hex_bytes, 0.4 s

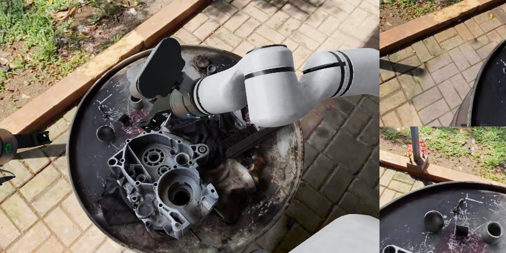R -88 509 303, -55 77 32, 41 -8 91, 51. L -308 510 230, -13 89 43, 95 -1 31, 19. Camera 644, 0 89 46, 100 0 0

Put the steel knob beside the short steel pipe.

done
